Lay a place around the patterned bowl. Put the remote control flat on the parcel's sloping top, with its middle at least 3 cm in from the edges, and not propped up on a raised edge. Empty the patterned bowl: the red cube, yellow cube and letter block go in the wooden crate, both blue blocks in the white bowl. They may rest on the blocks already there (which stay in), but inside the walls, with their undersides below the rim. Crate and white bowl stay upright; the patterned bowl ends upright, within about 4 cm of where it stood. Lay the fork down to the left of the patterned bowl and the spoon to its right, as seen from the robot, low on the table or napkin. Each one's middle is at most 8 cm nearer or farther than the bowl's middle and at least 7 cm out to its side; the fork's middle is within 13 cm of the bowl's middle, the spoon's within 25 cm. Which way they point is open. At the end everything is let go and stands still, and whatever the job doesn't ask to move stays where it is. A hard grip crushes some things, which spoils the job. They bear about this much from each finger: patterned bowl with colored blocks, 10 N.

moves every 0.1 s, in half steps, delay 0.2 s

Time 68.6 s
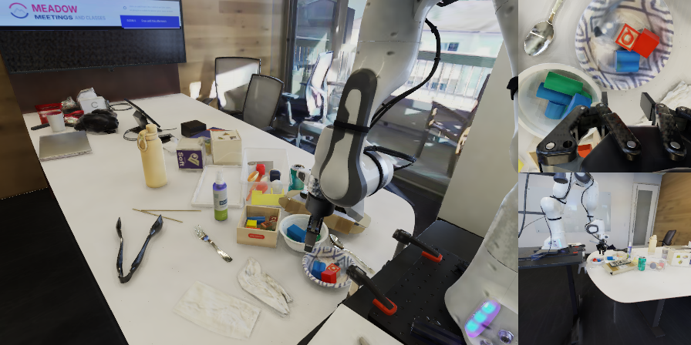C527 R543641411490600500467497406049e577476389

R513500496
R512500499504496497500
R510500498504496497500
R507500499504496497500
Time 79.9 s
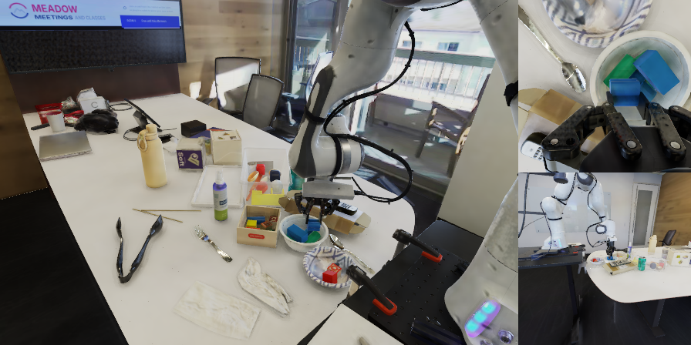C527 R550644441498600501400498507037e571481390

R486524510
R487522511
R487522511
R489522508
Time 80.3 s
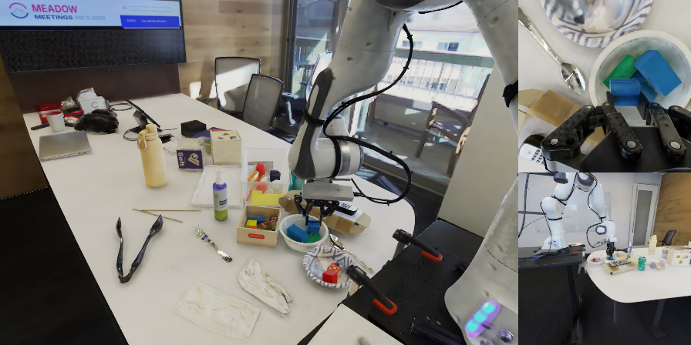C527 R550645441498600501400498507037e571482391

R493518505
R496512503500502500514
R499504502500502500512
R500498500500500500512
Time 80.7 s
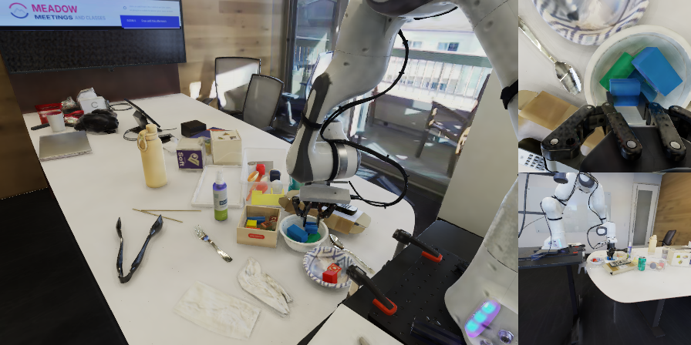C527 R548647442498600502400498508037e570485392

R501496498500500500505
R501494498
R501494498
R501494498
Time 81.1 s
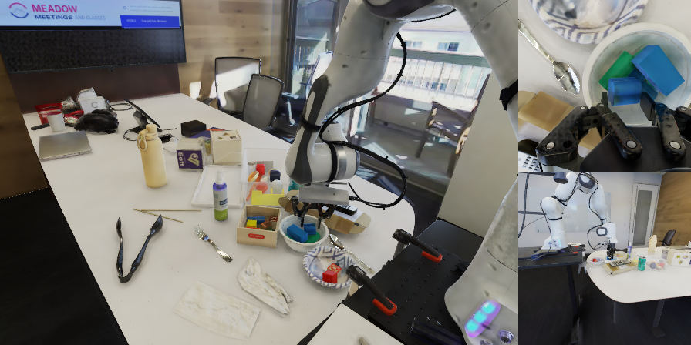C527 R548648443498600502400498508048e570485393

R501494498
R501494498
R501494498
R501494498
R501494498
R501496498
R502496496
R502496496
R502498496
R503498495
R502500496
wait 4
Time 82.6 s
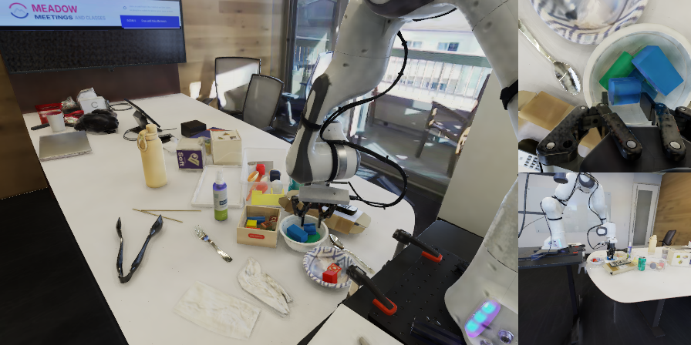C527 R548647443498600502400498509048e570484392

R500480500
R501460498
R503450481498510495500
R506446463495520488500
R507454438495528484500
R506462420493532483500
R507474409493536483500
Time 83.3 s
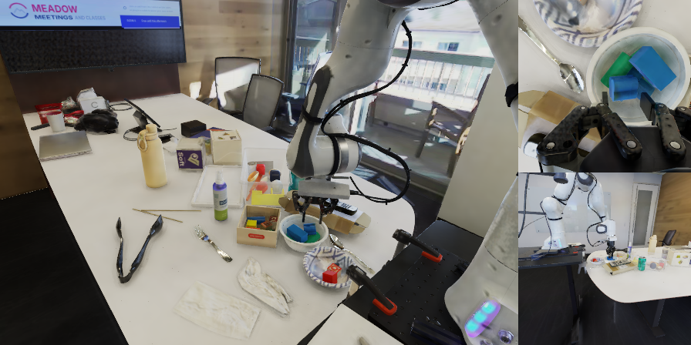C527 R549642441500600502401500514048e569480387

R512482407492538480500
R515490411492540480500
R514494413492542480500
R512502416490542481500
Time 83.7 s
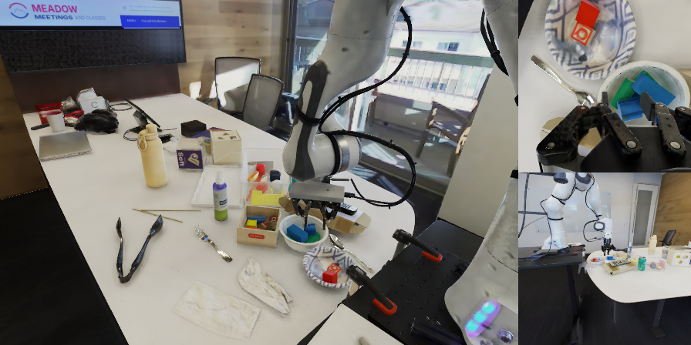C527 R549638427509600497405510531048e563476376

R510508420489540483500
R507506447492530489500
R504510457494528490500
R505512464493526492500
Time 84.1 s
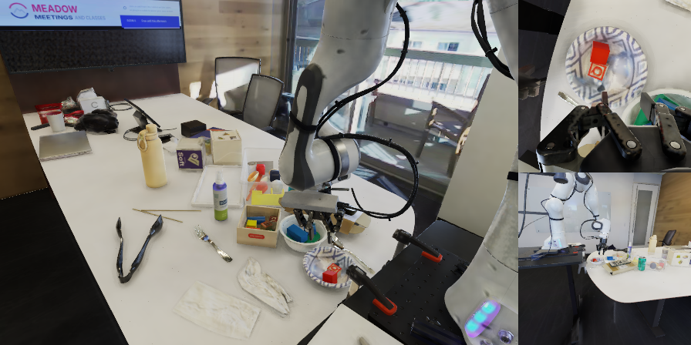C527 R551639414517598490414520547048e558475369

R504514466493524492500
R501514471495520493500
R500514475495516493500
R498516478497514494500
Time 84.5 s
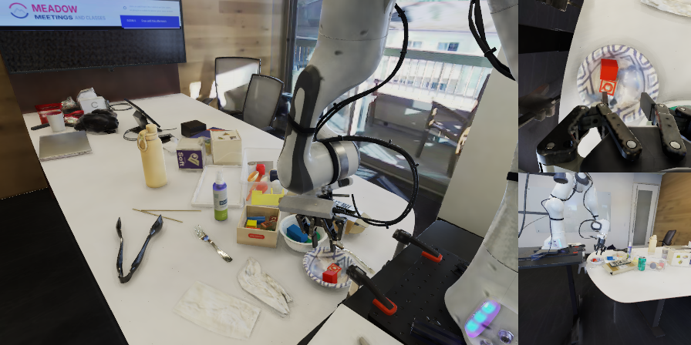C527 R552640407520597484421525556048e557475367

R498516483497512494500
R497518485497512494500
R497518485497512494500
R497518485498512495500
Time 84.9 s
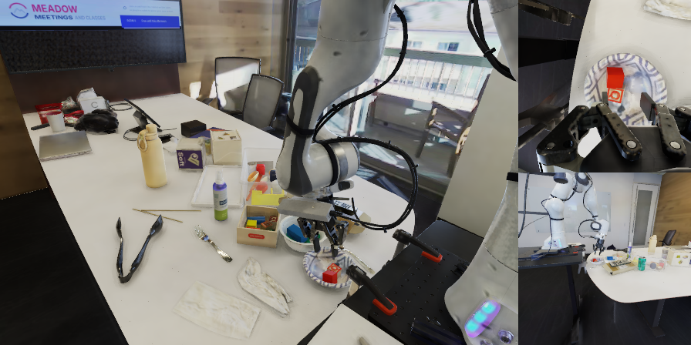C527 R553640403521596480426528561048e557475366

R495518488498510495500
R495516493500506496500
R494516499
R495514502
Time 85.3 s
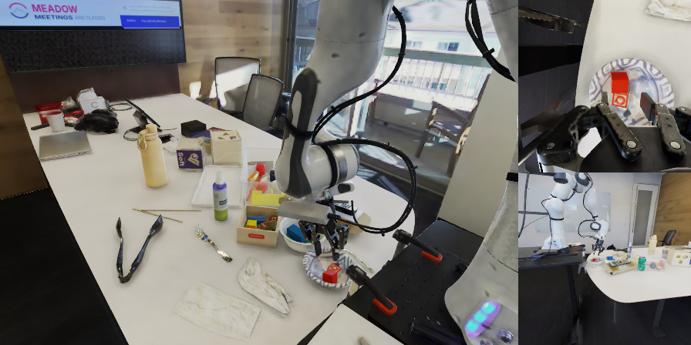C527 R553641400522595478429531564048e556475365

R494514503
R495514504
R495512506
R495510506
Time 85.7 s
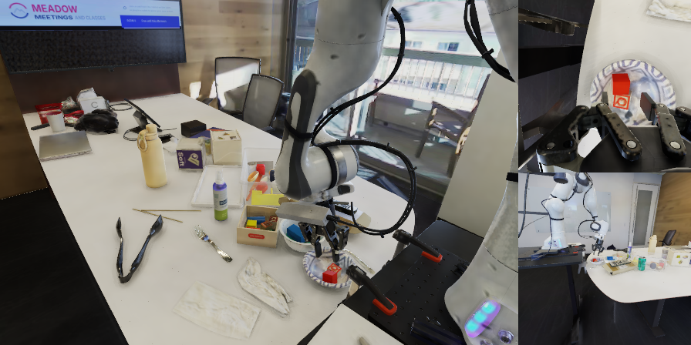C527 R553642400522595478430531564048e555476365

R495506506
R495504504
hold
hold
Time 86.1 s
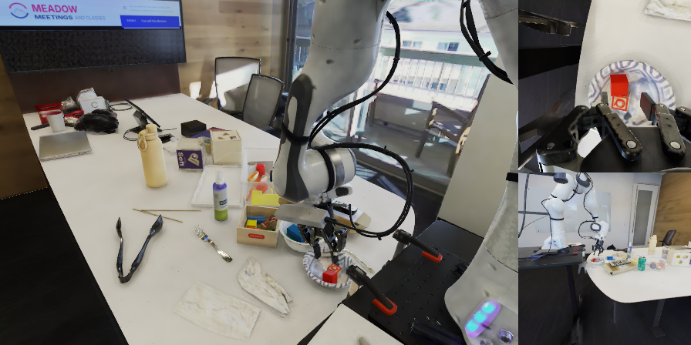C527 R552643400523595478430531565048e554477365

R502496501
R502496501
R502496501
R502496501
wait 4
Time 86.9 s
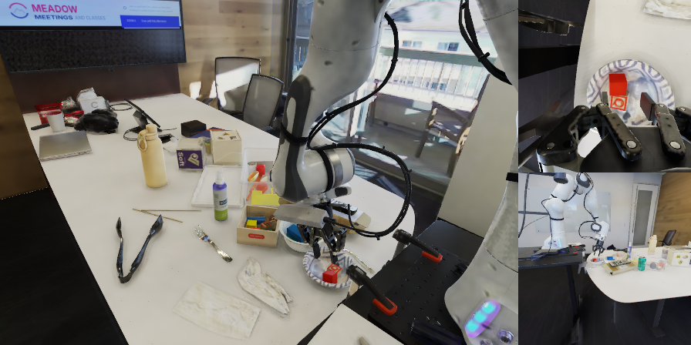C527 R552643401523595478431531565048e554478365

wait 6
R508516493503492504500
R514534490505486507500
R514534490505486507500
R517546489506490505500
R518552496506492505500
R517556498504492505500
R515550501504494502500
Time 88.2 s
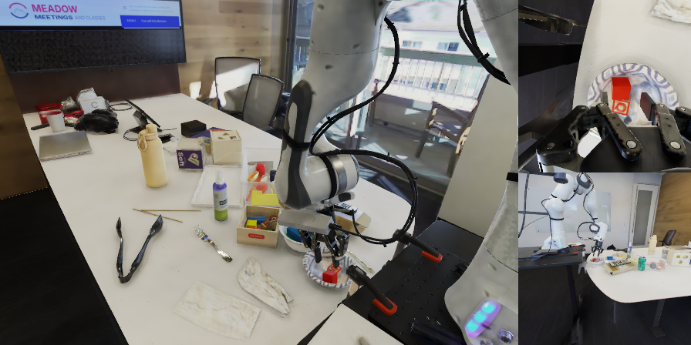C527 R553646398522596481427529562048e553479366

R512546502504496502500
R507542504
R503542504
R503542504
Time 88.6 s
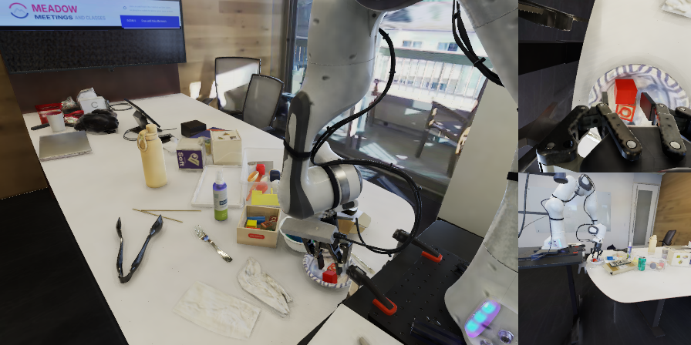C527 R555650397522596482426528561048e552482369

R503542506
R503542506
R502538505
R502532505
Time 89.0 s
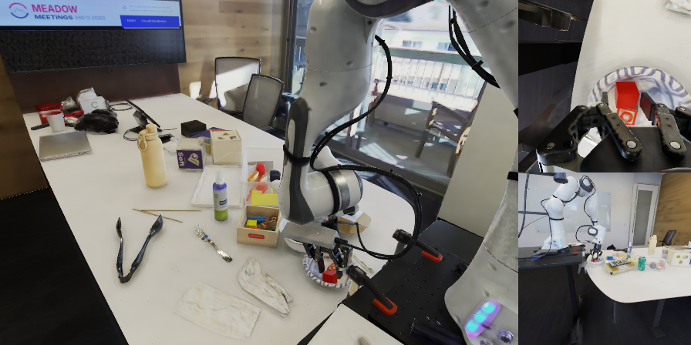C527 R556653397521596482426528561048e551484370

R499526506
R499524506
R499522506
R499522506
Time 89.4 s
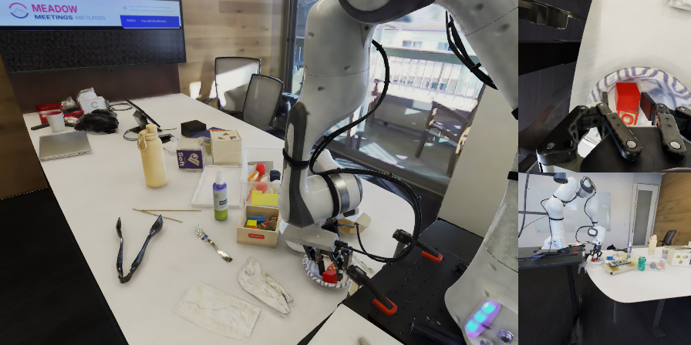C527 R556655397522596482426528561048e550486371

R502520505
R503516504
R501508503
R499502502500498500460
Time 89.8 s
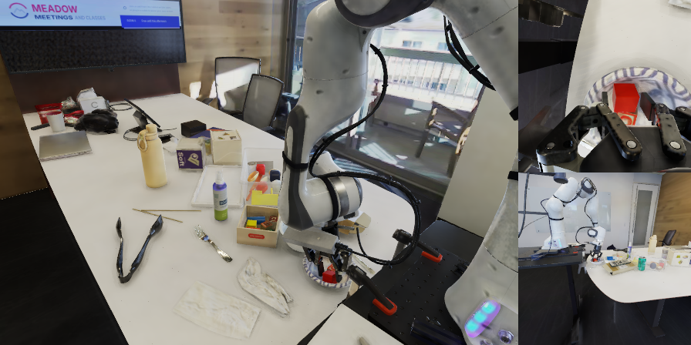C527 R556657397521596483425527561048e550487373

R497498501500500500460
R498496499500500500460
R499494497500500500465
R499494497500500500471
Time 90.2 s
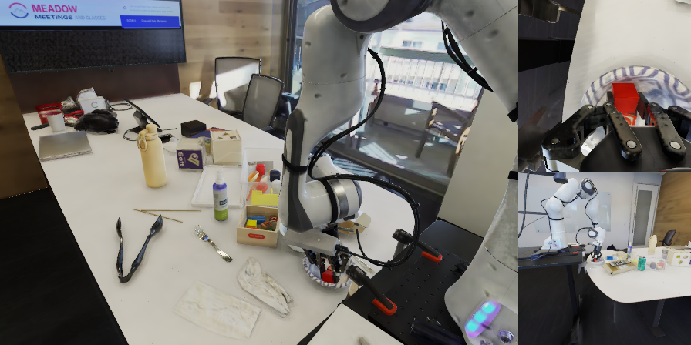C527 R556658398521596483425527561032e550489374

R499494497500500500471
R499494497500500500471
R499494497
R499494497
R499494497
R499494497
R499496497
R502496496
R502496496
R504496497
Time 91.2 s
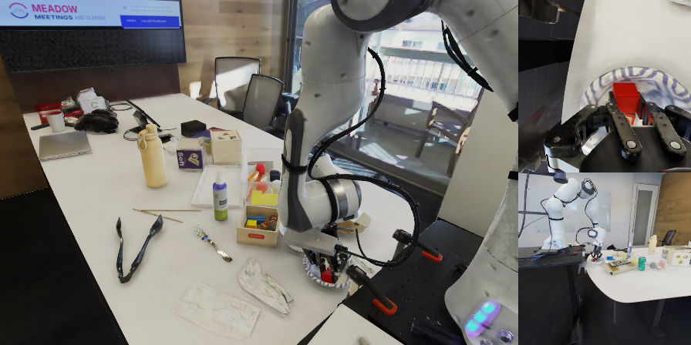C527 R556658398521596483425526560029e550488374

R504496497
hold
hold
hold
